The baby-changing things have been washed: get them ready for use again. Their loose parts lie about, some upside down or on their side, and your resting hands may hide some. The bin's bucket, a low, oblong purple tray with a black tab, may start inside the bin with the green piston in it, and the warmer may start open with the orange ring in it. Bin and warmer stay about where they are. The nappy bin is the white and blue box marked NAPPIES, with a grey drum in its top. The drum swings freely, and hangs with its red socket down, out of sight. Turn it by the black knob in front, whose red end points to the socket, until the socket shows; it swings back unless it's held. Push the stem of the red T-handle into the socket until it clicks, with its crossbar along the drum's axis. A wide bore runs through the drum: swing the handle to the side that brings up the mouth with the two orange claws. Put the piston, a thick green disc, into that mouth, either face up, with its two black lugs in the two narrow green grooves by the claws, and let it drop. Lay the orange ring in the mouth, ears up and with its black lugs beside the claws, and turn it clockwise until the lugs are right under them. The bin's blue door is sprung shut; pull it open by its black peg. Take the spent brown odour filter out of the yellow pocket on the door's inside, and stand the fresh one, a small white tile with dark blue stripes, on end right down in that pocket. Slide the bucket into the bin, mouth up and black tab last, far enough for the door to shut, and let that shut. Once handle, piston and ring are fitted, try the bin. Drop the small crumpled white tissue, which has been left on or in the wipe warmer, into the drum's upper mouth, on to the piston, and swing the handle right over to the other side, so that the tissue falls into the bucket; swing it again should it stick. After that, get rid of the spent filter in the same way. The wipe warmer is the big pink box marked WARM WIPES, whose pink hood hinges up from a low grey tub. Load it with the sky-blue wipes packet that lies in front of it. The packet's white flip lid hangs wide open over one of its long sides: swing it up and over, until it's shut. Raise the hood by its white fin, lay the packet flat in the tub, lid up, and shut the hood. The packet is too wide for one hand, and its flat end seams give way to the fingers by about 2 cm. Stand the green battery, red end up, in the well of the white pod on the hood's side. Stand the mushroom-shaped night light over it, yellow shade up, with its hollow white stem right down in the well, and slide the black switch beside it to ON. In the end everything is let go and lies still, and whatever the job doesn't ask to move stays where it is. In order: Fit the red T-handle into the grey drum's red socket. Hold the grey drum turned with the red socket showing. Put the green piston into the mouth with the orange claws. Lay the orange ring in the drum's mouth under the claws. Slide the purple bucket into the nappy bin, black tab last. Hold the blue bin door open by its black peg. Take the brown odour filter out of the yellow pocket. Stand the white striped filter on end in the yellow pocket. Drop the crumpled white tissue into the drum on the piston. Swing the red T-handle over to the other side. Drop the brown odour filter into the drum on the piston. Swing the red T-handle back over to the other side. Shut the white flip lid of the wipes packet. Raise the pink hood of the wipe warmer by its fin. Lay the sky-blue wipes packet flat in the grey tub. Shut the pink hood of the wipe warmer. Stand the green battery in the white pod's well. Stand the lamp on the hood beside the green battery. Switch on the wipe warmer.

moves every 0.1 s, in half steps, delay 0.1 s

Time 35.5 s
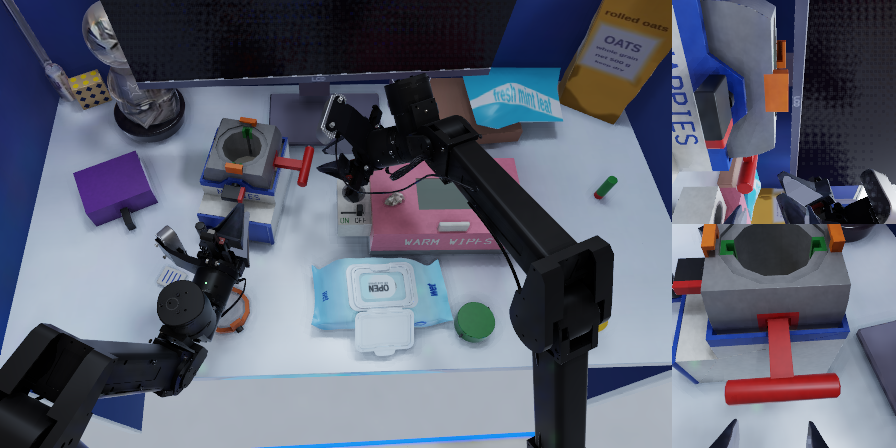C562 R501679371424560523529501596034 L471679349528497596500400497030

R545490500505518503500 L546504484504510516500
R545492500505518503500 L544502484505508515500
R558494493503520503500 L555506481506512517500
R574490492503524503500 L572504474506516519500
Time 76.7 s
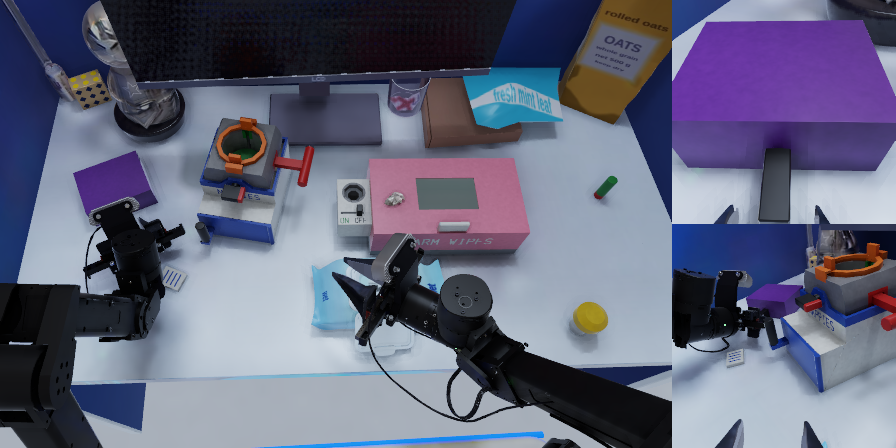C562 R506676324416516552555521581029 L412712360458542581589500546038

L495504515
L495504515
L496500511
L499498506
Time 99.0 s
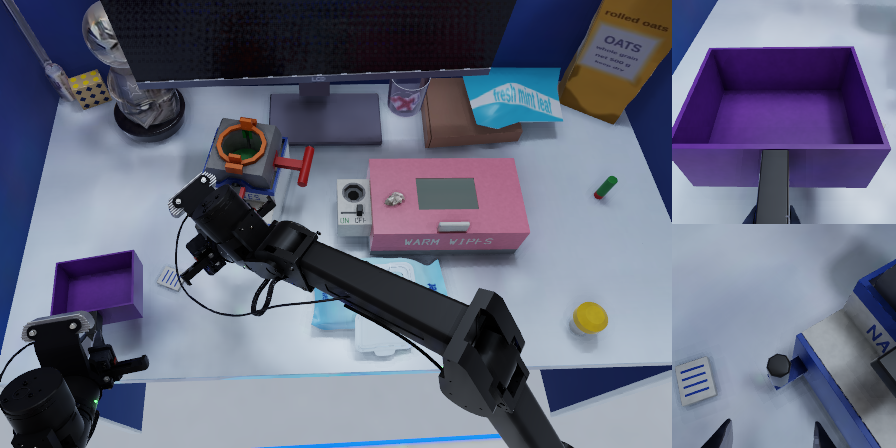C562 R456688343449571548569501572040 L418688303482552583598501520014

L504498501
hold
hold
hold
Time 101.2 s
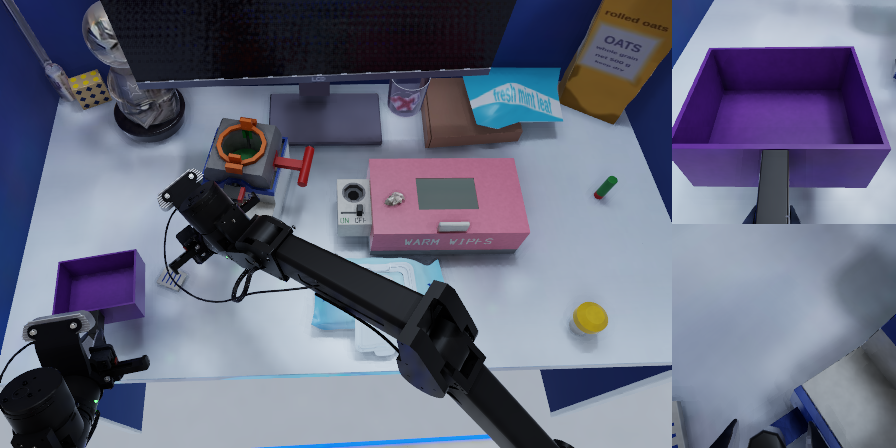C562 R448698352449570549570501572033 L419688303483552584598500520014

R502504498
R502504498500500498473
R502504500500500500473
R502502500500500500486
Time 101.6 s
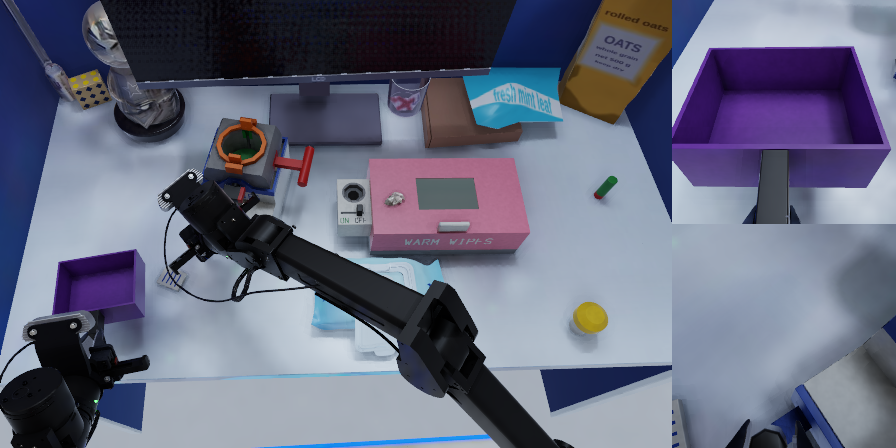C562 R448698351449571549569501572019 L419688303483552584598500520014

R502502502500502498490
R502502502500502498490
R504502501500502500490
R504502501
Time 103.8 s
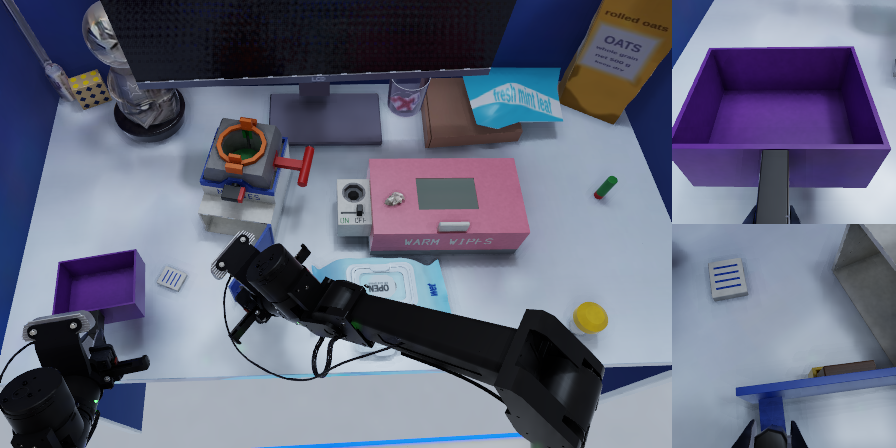C562 R471698325443571542559500580017 L419688303483552584598500520014

R569504505500490500490
R556504510500490500490
R545504510500492500490
R526502506
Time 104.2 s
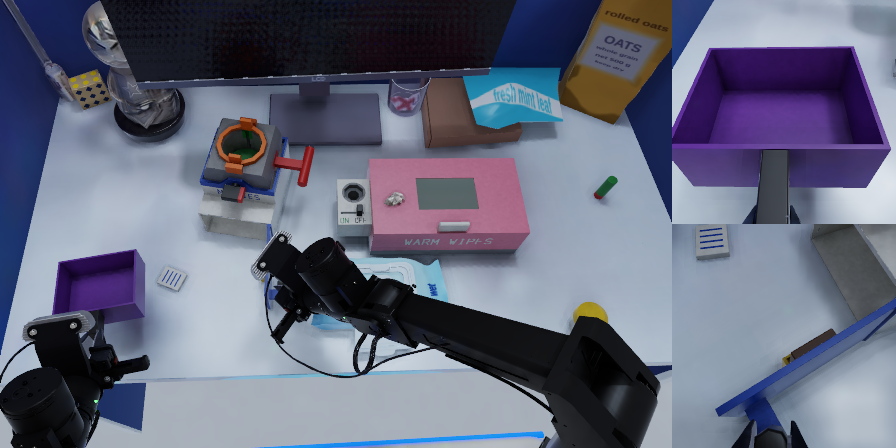C562 R484698326441570539555500583017 L419688303483552584598500520014

R518502508500494500490
R517504511500494500490
R519502510
R517502511
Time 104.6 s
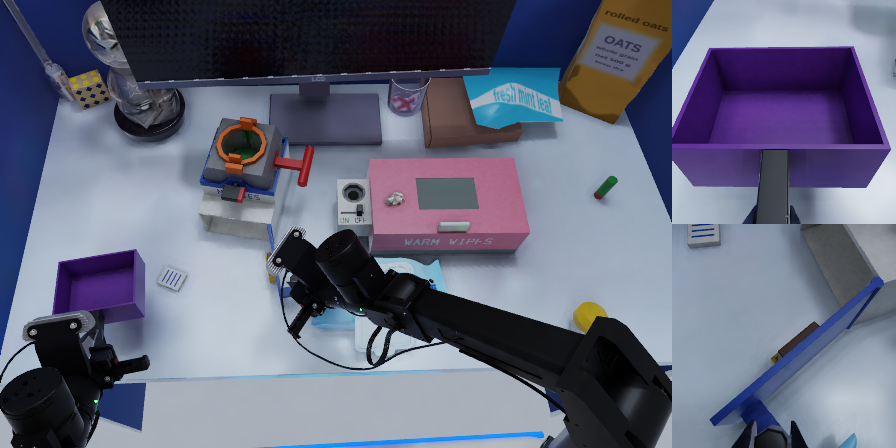C562 R488698328440570537553500585017 L419688303483552584598500520014

R514502509500496500490
R514504509
R514502507
R512504508
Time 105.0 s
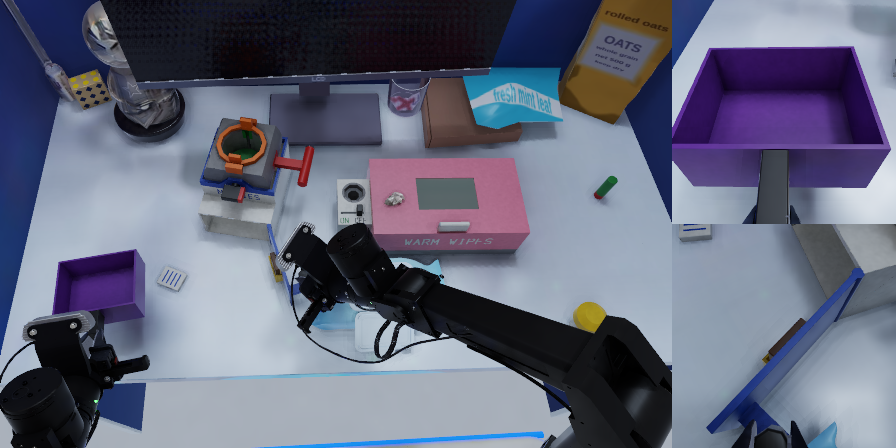C562 R491698329439570537552500585017 L419688303483552584598500520014

R507504503
hold
R497502497
R497502497
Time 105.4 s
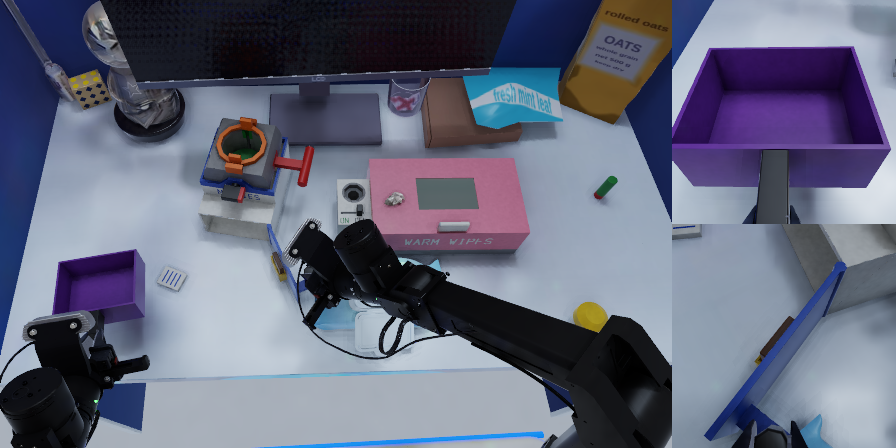C562 R493698331440570538553500585017 L419688303483552584598500520014

R497502497
R497502497
R497502497
R497504497
R498502498
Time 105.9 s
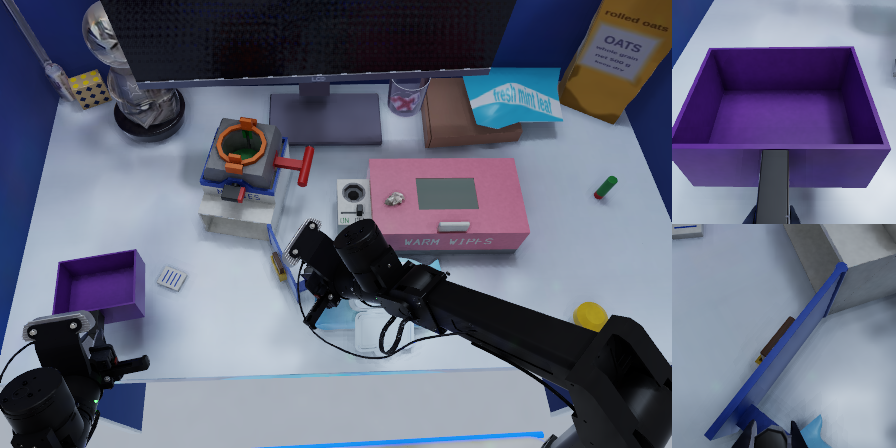C562 R493698331439570537552500585017 L419688303483552584598500520014

hold
hold
hold
hold
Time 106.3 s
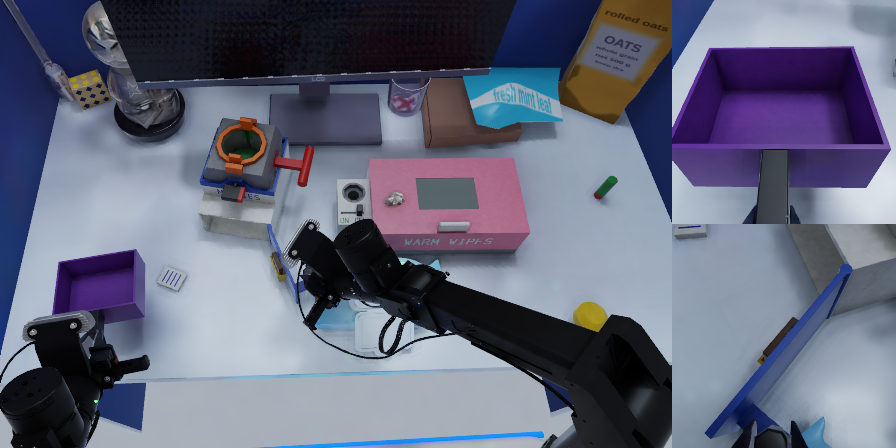C562 R493698330439570537551500586017 L419688303483552584598500520014

hold
L526510515498514498490
L550520530498528498490
L564522539498538498490
L564520539500538498490
L564518539502538498490
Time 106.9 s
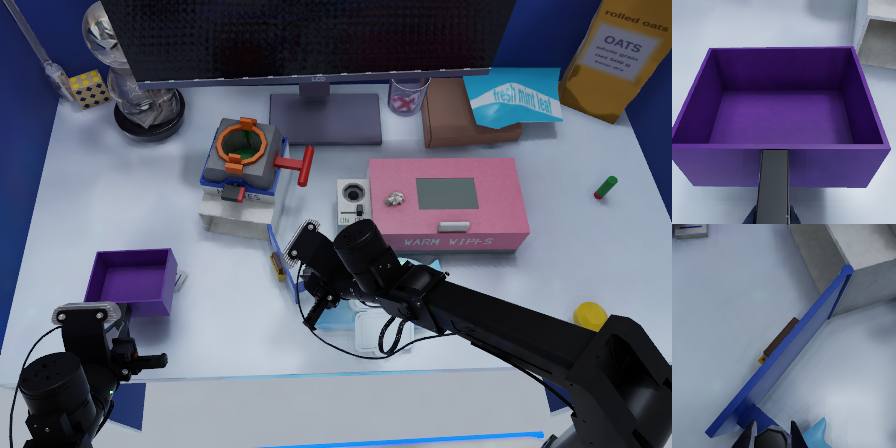C562 R492698330439570536551500586017 L428692308499556583600498503014

L564520539502538498490
L562518537502536500490
L554512531502530500490
L543510525502524500490
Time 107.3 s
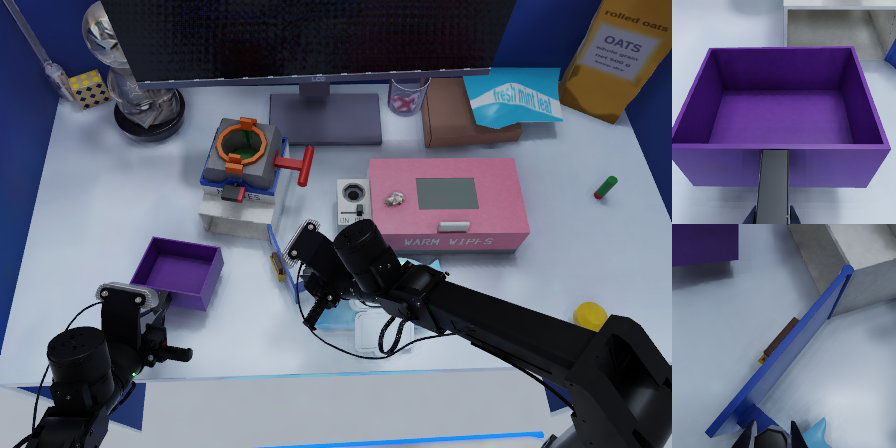C562 R492698330439570536551500586017 L439696315518557580598496480014

L526502517504516499490
L522498514504514499490
L522498514504514499490
L523502513502514500490
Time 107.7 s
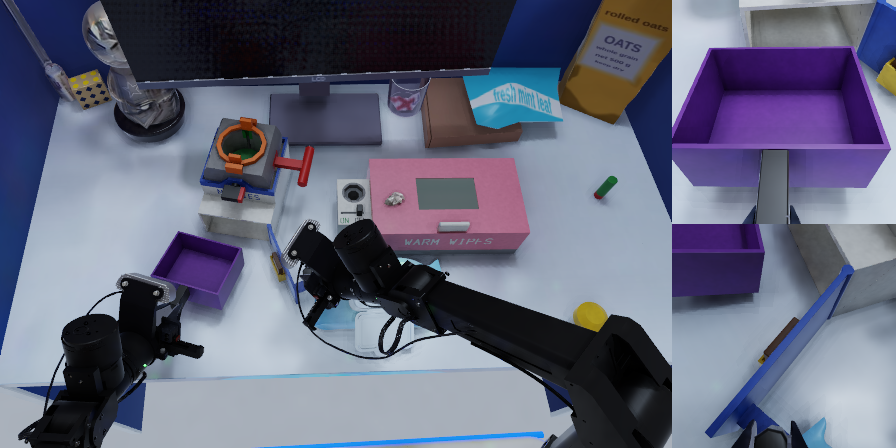C562 R492698330439570536551500586017 L444699318526558577595496471014

L521500512502512500490
L517498511502510500490
L516498509502510500490
L516500509502510500490
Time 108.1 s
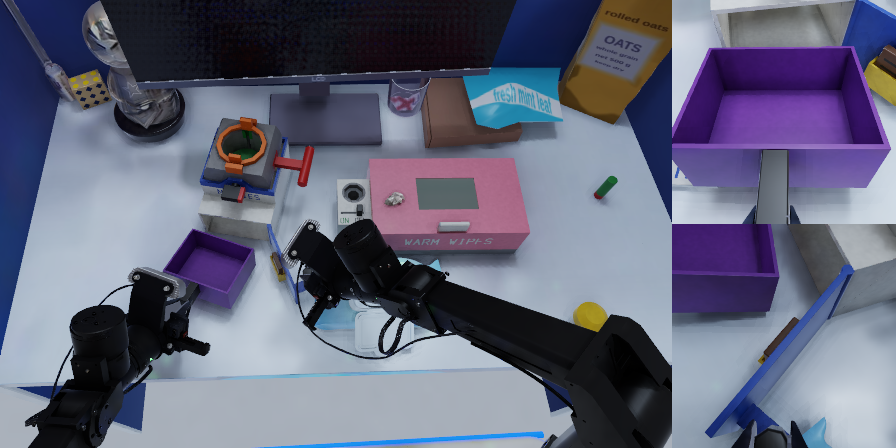C562 R492698330439570536551500586017 L447700319531558575594495465014

L516500509504510499490
L512498506504506499490
L507494503
L504496501
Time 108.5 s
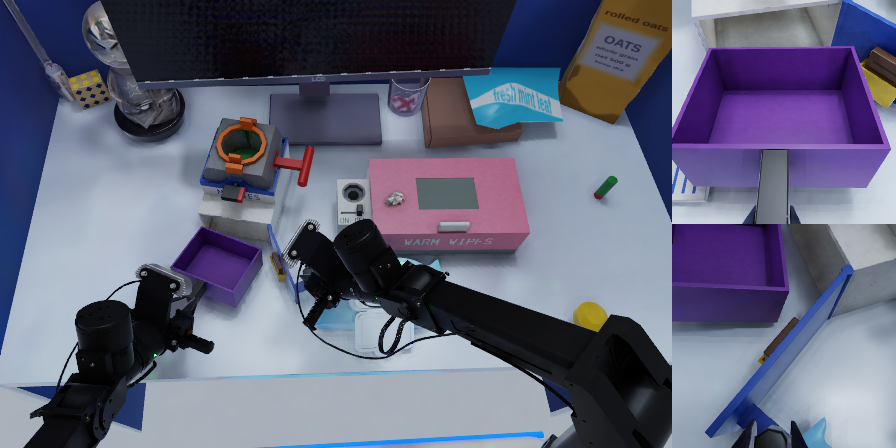C562 R492698330439570536551500586017 L449700321534558574592495461014

L504498499
hold
hold
hold
hold
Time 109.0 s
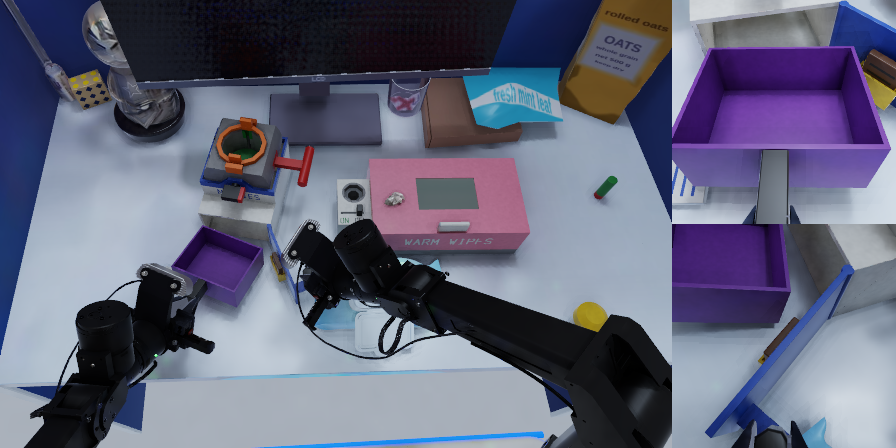C562 R492698330439570536551500586017 L450700321534557574592496461014

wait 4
L501502506
L503502512
L503500514
L504494518
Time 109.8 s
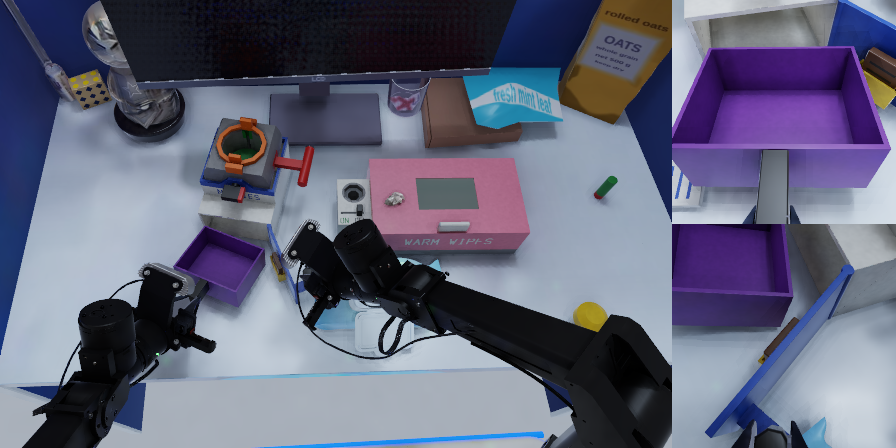C562 R492698330439570536551500586017 L450701321535558574592495460014

L502494520
L500496516
L497496515
L497496515
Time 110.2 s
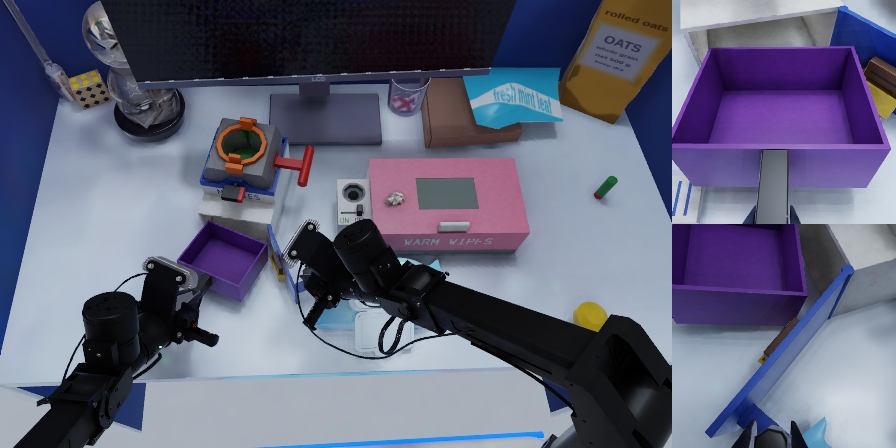C562 R492698330439570536551500586017 L451700324536558574591495460014

L493496514
L488496511
L489496507502494500490
L493496506502492502490
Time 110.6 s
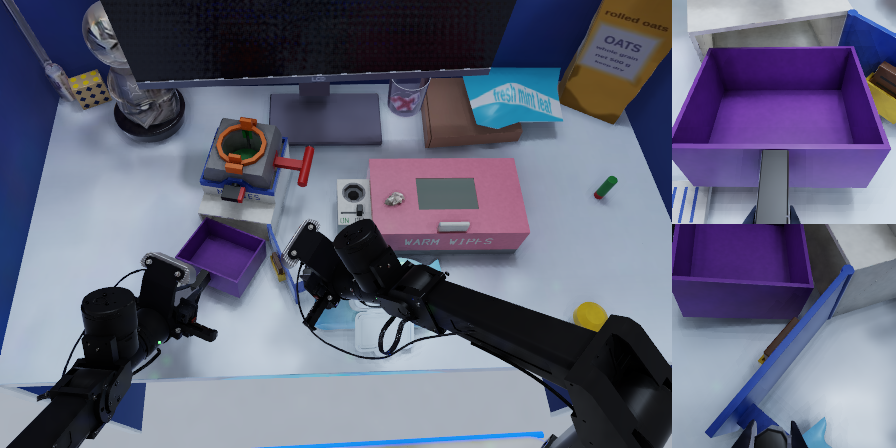C562 R492698330439570536551500586017 L450700325535557574592495460014

L499496506502488502490
L505500505500484502490
L503500505500484502490
L503500505500484502490
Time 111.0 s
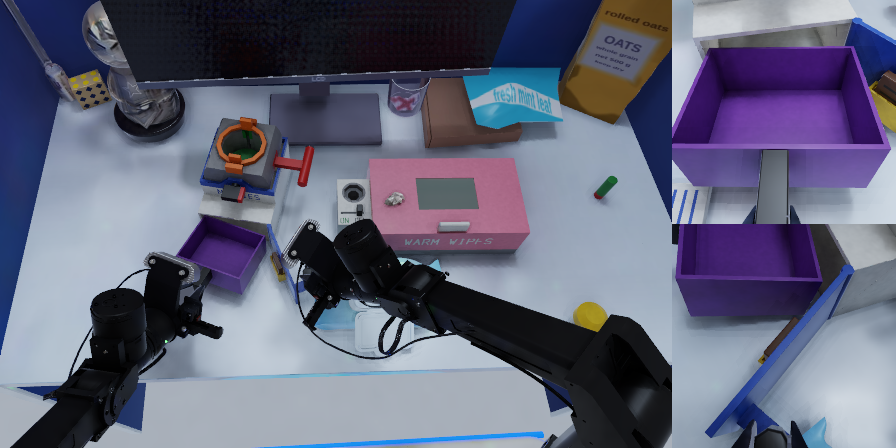C562 R492698330439570536551500586017 L451700326531557576594496465014

L505502505500484502490
L507502505498482502490
L503502505499482504490
L503500505501482504490
